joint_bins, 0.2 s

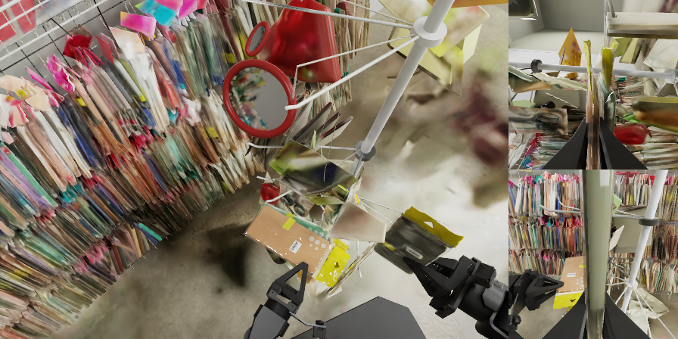R joints 37 20 8 -106 -7 13 -17, 222 -162 713, 87 47 -13, 47 -88 0, 10. L joints 4 -1 -29 29 -75 59 40, 302 -8 563, 55 -83 7, 0 -8 -100, 10. Camera 186 153 1380, 41 -17 -90, -39 -92 0

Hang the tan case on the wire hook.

128 128 128 128 128 128 128 0 121 122 128 145 128 120 127 0
